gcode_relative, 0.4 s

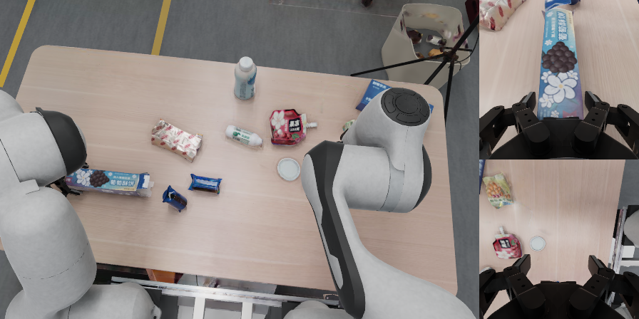R 335 -242 315, 1 2 -100, -100 1 -1, 85. L 346 447 29, 0 -64 -77, -100 0 0, 73. Camera 53 -30 1119, 34 2 -94, 9 -100 2

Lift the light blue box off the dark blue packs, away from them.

T2 G91 G1 X-0.3 Y20.4 Z62.3 A0.2 B0.1 C-0.3 S85.0
